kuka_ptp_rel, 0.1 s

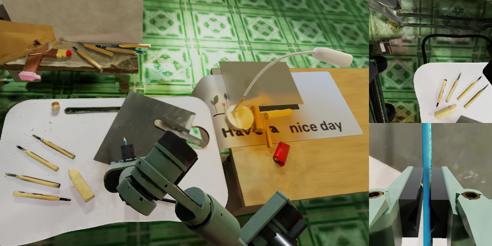R joints 145 -97 -113 -92 8 115 40, 488 -84 68, 47 3 -88, 8 -100 1, 6. L joints -13 108 -139 -94 104 143 -20, 406 422 327, 1 -1 -100, 100 -1 1, 75. Camera 251 -90 703, 47 -22 -86, -16 -97 16

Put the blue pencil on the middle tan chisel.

R: PTP_REL {A1 0.11, A2 0.16, A3 -0.62, A4 0.19, A5 3.29, A6 -1.80, A7 -4.26}
R: GRIP(0.0)
